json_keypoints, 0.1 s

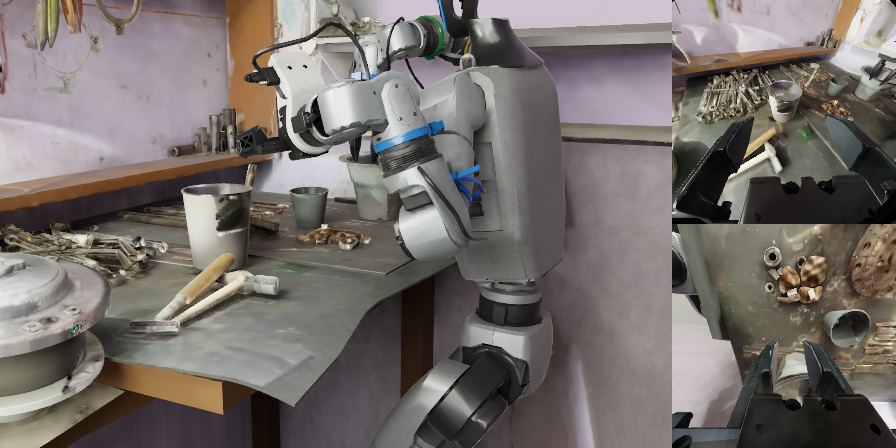R 247 -88 137, 4 8 -100, 99 9 5, 28. L 166 269 191, 88 -39 -27, -39 -92 7, 82. Camera -367 951 272, 53 -82 -21, -84 -54 -1
{"right": {"points": [242.0, -97.6, 256.5, 223.3, -90.7, 135.7, 271.3, -86.1, 138.2]}, "left": {"points": [60.1, 316.0, 223.6, 145.8, 222.3, 194.2, 185.3, 315.7, 187.4]}}

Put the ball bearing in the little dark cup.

{"right": {"points": [230.7, -44.4, 222.1, 205.2, -41.3, 101.4, 262.3, -35.3, 103.2]}, "left": {"points": [60.1, 316.0, 223.7, 145.7, 222.2, 194.2, 185.3, 315.8, 187.5]}}
